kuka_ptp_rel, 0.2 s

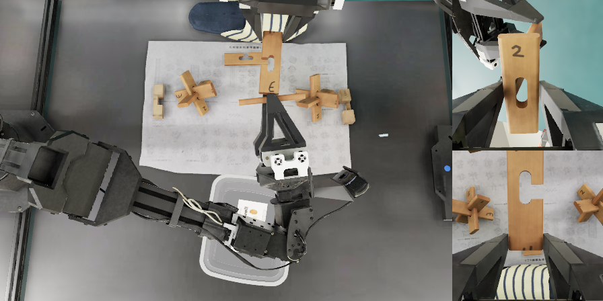R joints -27 28 -45 22 115 -106, 143 -32 283, -36 2 -93, 6 100 0, 27. L joints -16 51 -30 102 119 -11, 46 -35 256, 93 15 34, 33 8 -94, 27. Camera -141 14 790, 22 3 -98, 3 -100 -2

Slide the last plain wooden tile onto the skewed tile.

R: GRIP(0.0)
L: PTP_REL {A1 -0.04, A2 0.09, A3 0.03, A4 -0.13, A5 0.06, A6 0.05}
L: GRIP(0.0)
